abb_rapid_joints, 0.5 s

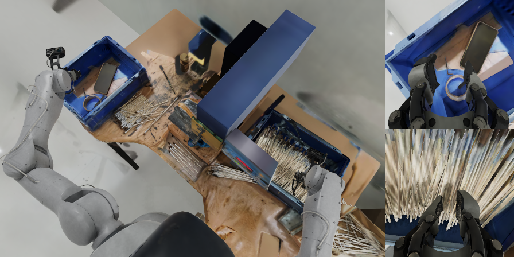R joints -1 -73 2 -39 -6 9 70, 618 -186 104, 21 6 -98, 27 -96 0, 21. L joints 124 -20 -136 -64 11 15 -46, 269 859 178, 36 53 -77, 82 -57 0, 41. Camera 180 28 1205, 25 23 -94, 69 -72 0
T_ROB_R: MoveAbsJ [-0.8,-73.5,2.1,-39.3,-5.7,8.5,70.3], vmax, fine, tool0;
T_ROB_R: g_MoveTo 20.8;
T_ROB_L: MoveAbsJ [124.1,-20.2,-136.0,-64.4,10.8,15.2,-45.6], vmax, fine, tool0;
T_ROB_L: g_MoveTo 41.3;

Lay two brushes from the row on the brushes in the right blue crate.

T_ROB_R: MoveAbsJ [4.9,-67.6,3.1,-50.9,-5.0,13.8,76.4], vmax, fine, tool0;
T_ROB_R: g_MoveTo 21.9;
T_ROB_L: g_MoveTo 42.2;
